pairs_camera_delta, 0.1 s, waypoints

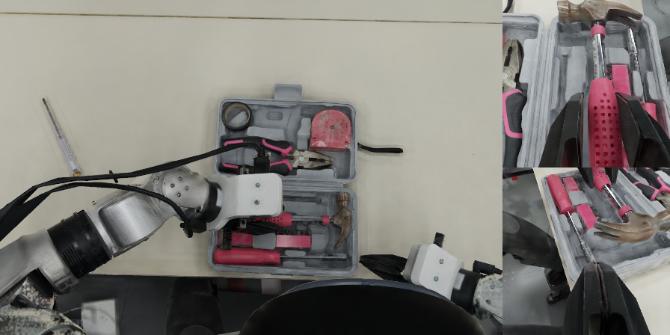R 149 120 669, -83 -20 52, 37 -89 26, 0. L 33 65 681, 75 20 63, -2 96 -28, 22. Camera 728, 0 -27 -96

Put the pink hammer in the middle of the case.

R: position x=+0 y=+0 z=+0 rotation rx=-0.1 ry=+0.1 rz=+0.0 | L: position x=+1 y=-7 z=-4 rotation rx=+0.7 ry=+0.8 rz=-1.3 grip=-22
